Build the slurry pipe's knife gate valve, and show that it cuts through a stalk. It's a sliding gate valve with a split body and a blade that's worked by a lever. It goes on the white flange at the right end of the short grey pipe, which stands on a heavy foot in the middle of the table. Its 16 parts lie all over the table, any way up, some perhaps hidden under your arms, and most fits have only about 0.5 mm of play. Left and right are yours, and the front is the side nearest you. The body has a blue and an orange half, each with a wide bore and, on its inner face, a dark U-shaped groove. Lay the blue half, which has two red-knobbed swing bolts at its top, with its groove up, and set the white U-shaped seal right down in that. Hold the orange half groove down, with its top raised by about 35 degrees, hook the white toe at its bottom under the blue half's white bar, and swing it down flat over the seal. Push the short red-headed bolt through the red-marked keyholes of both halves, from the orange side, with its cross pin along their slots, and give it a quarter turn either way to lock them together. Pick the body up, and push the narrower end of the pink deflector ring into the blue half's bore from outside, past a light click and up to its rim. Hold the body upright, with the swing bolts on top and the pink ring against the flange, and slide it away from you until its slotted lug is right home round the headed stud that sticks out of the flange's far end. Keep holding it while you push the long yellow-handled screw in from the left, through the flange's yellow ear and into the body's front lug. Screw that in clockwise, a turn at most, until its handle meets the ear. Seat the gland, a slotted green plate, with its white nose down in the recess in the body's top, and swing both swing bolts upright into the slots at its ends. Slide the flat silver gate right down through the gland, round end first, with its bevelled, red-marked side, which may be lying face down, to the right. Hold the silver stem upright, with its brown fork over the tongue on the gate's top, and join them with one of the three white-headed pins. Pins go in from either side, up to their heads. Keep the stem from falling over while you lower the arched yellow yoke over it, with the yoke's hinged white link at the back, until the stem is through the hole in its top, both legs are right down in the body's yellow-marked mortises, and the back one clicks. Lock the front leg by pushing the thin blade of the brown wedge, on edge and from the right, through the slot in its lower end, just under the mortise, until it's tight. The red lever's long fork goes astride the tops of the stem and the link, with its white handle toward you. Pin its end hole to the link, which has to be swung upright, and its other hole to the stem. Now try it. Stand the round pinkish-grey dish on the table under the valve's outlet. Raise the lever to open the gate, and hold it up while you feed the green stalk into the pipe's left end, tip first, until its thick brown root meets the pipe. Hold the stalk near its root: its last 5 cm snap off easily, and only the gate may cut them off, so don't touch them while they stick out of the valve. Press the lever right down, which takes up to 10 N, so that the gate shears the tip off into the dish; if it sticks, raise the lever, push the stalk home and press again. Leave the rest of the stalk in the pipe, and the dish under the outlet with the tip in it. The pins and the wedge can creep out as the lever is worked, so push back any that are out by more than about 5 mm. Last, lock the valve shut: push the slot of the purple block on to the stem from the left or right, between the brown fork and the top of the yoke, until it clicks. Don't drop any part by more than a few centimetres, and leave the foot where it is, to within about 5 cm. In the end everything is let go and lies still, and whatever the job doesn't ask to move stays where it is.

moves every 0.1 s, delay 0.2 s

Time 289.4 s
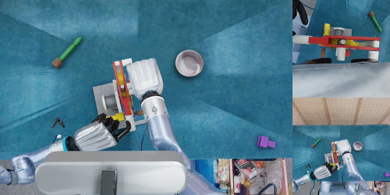C580 R496701297463593498469490595037e537608224 L483710269562570536575434498039e384669225

R551540521497503503500 L459492522471487505505
R544546519499502502500 L461494523472486504500
R537552515500502501500 L463496524473485501505
R536554515 L464498525474484499500e510462488
